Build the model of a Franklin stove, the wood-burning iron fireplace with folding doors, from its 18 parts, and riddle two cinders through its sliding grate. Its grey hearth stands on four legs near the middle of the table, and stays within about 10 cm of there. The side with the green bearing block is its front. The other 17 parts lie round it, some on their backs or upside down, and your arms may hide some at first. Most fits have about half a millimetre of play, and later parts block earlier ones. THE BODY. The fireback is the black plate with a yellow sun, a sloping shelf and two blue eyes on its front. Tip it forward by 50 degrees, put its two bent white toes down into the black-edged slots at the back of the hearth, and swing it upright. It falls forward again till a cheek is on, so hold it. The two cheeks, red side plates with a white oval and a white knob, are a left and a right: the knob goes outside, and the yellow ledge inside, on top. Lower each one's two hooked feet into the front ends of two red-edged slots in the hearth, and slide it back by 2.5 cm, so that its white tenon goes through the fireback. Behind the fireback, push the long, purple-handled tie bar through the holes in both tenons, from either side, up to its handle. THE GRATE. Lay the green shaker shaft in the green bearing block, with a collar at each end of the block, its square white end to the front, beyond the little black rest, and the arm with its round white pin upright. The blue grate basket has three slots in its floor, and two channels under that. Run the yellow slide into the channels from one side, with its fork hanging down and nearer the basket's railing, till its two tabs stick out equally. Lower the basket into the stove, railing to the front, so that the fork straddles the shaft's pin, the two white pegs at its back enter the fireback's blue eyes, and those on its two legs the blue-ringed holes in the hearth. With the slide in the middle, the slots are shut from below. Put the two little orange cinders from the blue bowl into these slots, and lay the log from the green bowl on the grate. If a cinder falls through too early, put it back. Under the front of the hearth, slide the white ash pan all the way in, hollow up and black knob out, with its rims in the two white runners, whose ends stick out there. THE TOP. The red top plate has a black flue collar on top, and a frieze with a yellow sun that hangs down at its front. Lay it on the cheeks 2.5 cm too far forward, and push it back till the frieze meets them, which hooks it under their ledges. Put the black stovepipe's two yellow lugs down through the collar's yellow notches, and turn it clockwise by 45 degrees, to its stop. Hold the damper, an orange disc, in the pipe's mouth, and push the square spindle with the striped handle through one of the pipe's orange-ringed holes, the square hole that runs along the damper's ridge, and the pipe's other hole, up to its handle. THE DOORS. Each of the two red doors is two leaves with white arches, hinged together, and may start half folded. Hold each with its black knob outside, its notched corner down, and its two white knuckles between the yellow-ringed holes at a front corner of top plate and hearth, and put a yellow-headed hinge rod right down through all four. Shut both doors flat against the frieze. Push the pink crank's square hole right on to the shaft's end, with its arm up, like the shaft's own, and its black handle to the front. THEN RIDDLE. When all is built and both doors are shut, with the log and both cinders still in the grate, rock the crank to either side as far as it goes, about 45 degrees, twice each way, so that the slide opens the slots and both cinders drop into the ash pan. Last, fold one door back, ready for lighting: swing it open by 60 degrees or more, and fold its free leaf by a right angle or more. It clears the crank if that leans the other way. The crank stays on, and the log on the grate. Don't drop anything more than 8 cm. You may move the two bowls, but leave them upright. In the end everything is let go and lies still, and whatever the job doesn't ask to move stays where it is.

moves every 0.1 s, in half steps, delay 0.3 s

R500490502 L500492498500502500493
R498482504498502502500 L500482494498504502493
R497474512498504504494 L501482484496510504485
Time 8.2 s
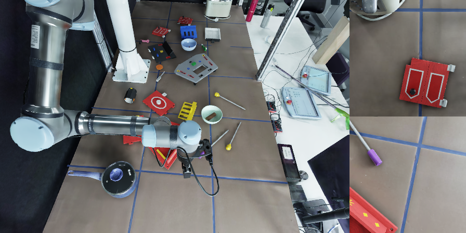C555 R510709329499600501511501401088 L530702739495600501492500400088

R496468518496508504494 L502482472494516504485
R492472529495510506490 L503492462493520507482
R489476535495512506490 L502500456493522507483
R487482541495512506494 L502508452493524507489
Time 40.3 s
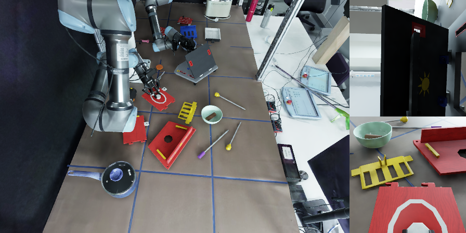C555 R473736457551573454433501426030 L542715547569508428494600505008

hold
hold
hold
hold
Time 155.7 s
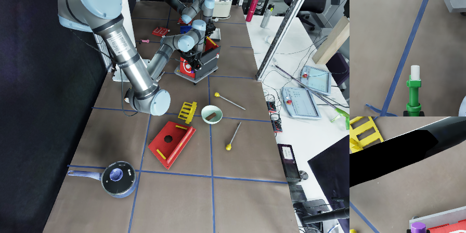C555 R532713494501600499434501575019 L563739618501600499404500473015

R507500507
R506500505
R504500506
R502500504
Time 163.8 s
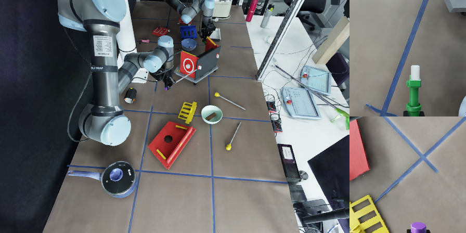C555 R489713455502600499434502575019 L563739618501600499404500473015

R496498500
R496498500
hold
hold
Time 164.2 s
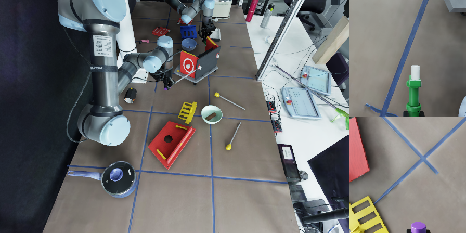C555 R488713454502600499434502575019 L563739618501600499404500473015

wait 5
R502502502502500498490
R502504504504500500490
R502504504
R502504502
R504504502
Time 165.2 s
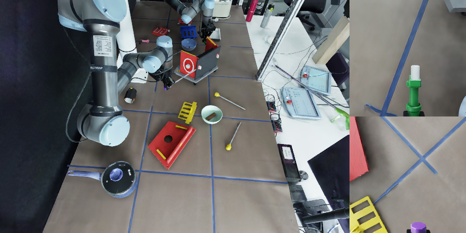C555 R488712455502600500434501575019 L563739618501600499404500473015

R508502503
R510500505
R513500509
R513500509
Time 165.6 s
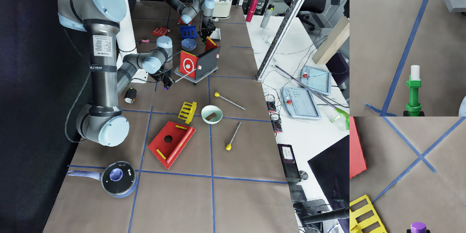C555 R488713455502600501433500575019 L563739618501600499404500473015

R513500509
R513500509
R513500509
R513500509
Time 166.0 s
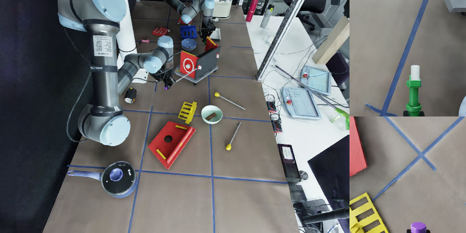C555 R489713456502600501434500575019 L563739618501600499404500473015

R513500509
R513500511
R513500511
R513500511
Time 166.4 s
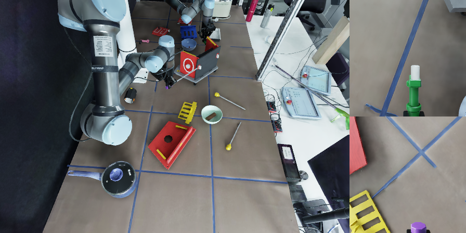C555 R490713457502600501434500575019 L563739618501600499404500473015

R513500509
R511500507
R509500507
R508500505
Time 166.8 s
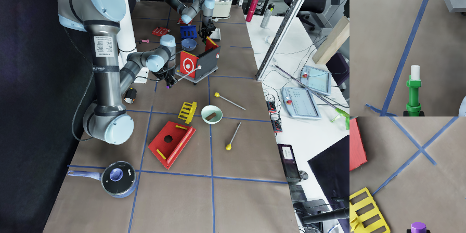C555 R492713459502600501434500575019 L563739618501600499404500473015

R508500505
R508500505
R508500505
R508500505
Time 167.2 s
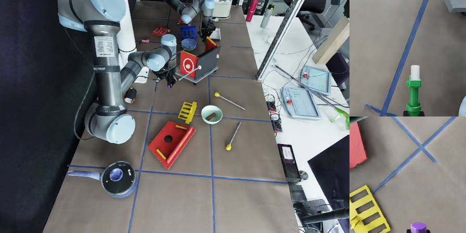C555 R493713460502600501434500575019 L563739618501600499404500473015

R506500505
R506500505
R506500505
R506500505
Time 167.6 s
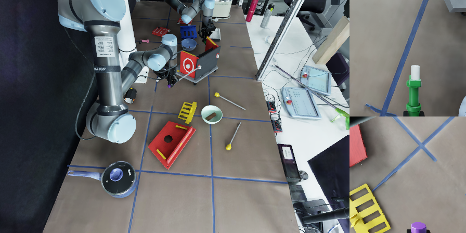C555 R494713460502600501434500575019 L563739618501600499404500473015

R506500503
R506500503
R506500503
R508500505
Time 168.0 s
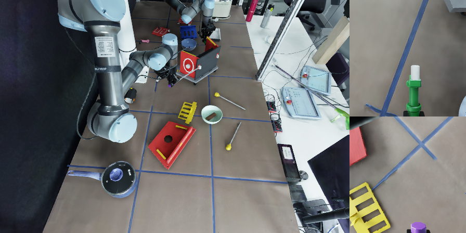C555 R494713461502600501434500575019 L563739618501600499404500473015

R506500503
R506500503
hold
hold
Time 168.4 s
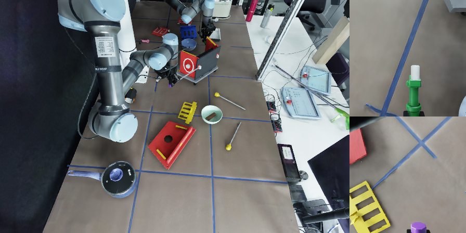C555 R495713462502600501434500575019 L563739618501600499404500473015

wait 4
R502500502500500498490
R507500507
R511500511
R520500520
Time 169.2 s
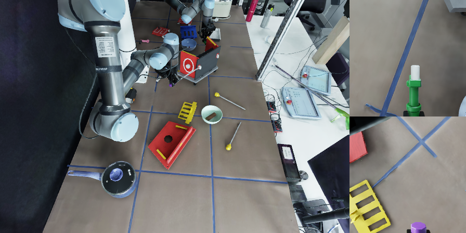C555 R496713462502600501434500575019 L563739618501600499404500473015

R526500526
R531500530
R535500531
R535500533
R537500533
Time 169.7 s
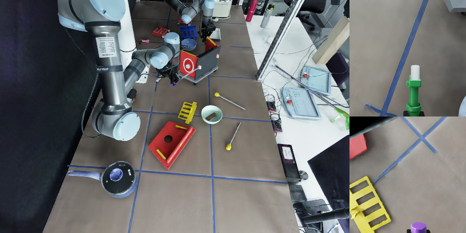C555 R498713464503600501434501575019 L563739618501600499404500473015

R537500533
R535500531
R535500531
R535500531
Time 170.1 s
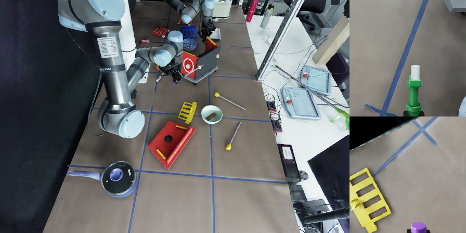C555 R502713468503600501434501575019 L563739618501600499404500473015

R535500531
R535500533
R537500533
R537500533
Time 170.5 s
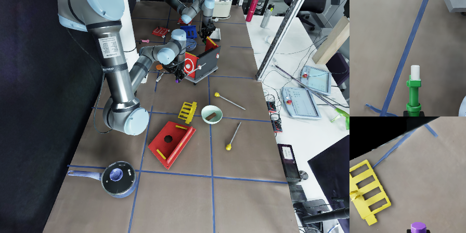C555 R506713471503600501434501575019 L563739618501600499404500473015

R537500533
R535500531
R535500531
R535500531
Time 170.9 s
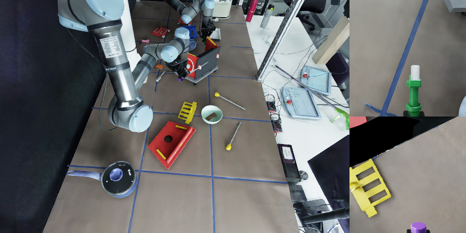C555 R511713475503600501434501575019 L563739618501600499404500473015

R535500533
R537498533
R537498533
R537498533
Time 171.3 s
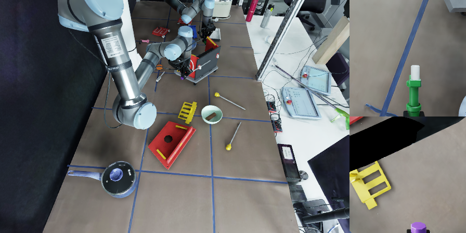C555 R515713479503600501434501575019 L563739618501600499404500473015

R537500533
R535500531
R533500531
R531500530
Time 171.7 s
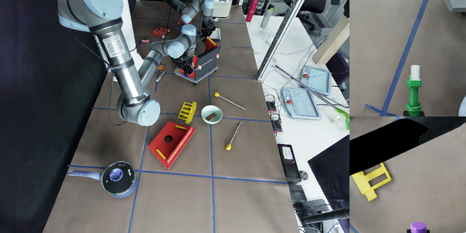C555 R519713483503600501434501575019 L563739618501600499404500473015

R526500524
R524500522
R522500520
R518500519
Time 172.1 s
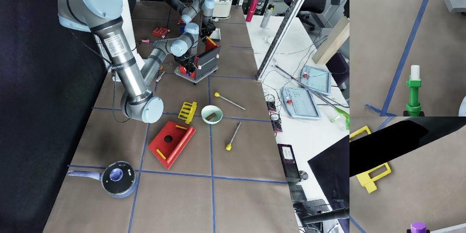C555 R524713487503600501434501575019 L563739618501600499404500473015

R515500515
R513500513
R511498511
R511498511
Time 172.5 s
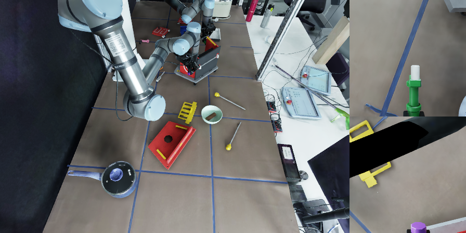C555 R526713489503600501434501575019 L563739618501600499404500473015

R511498509
R511500509
R509500509
R509500509
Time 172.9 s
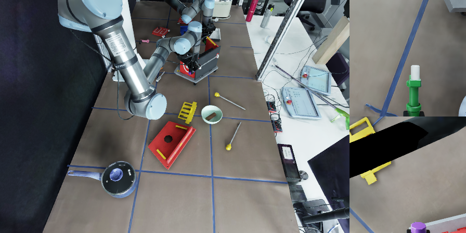C555 R528713490503600501434501575019 L563739618501600499404500473015

R509500509
R509500511
R511498511
R509498509
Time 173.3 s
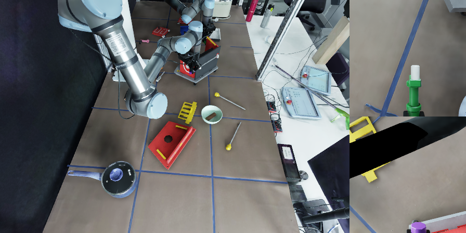C555 R529713491503600501434501575019 L563739618501600499404500473015

R509498507
R507500507
R506500505
R506500505
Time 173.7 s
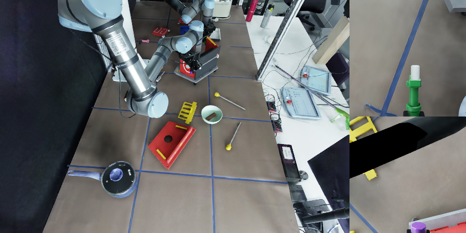C555 R530713492503600501434501575019 L563739618501600499404500473015

R507500507
R507500507
R505498508
R504498506
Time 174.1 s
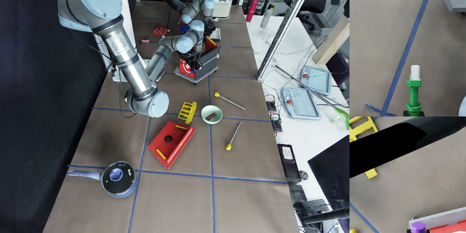C555 R531713493503600501434501575019 L563739618501600499404500473015

R504498506
R504500506
R504500506
R506500505
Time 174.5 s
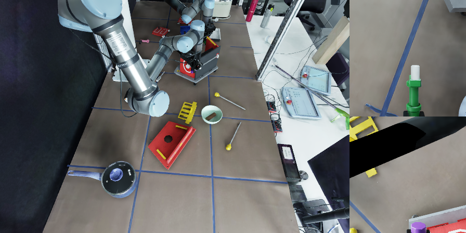C555 R531713494503600501434501575019 L563739618501600499404500473015

R507500507
R507498507
R507498507
R504498506
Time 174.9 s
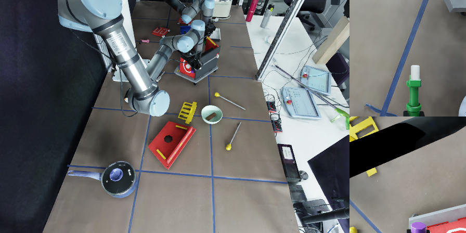C555 R532713494503600501434501575019 L563739618501600499404500473015

R502498504
hold
hold
hold
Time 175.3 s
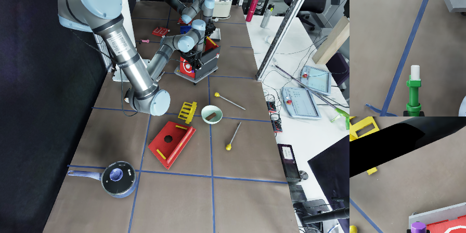C555 R533713495503600501434501575019 L563739618501600499404500473015

R496500498
R494498495502500498490
R489498493
R485498489502500496490
R483500487
R481500488
R481500486
R481500486
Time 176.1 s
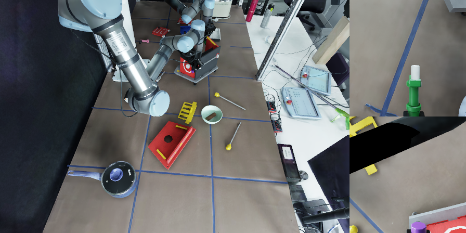C555 R532713494503600502434501575019 L563739618501600499404500473015

R481500486
R481500486
R481500486
R481500486
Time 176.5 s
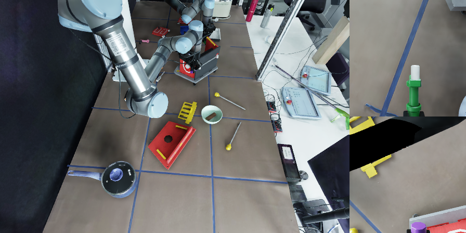C555 R530713493504600502434502575019 L563739618501600499404500473015

R481500486
R479500484
R474500480
R470500474
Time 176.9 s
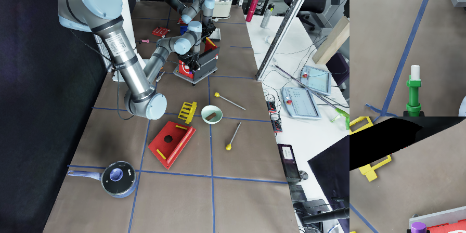C555 R528713491504600502434502575019 L563739618501600499404500473015

R465500471
R461500469
R461500467
R459500467
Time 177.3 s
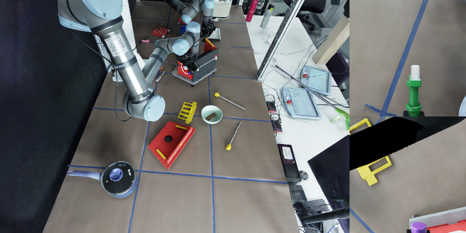C555 R526713489504600502434502575019 L563739618501600499404500473015

R459500467
R459500467
R459500467
R459500467
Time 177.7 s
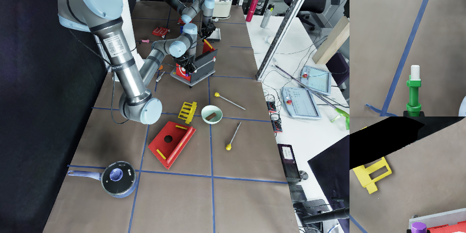C555 R522713485504600502434502575019 L563739618501600499404500473015

R459500467
R459500467
R459500467
R459500465
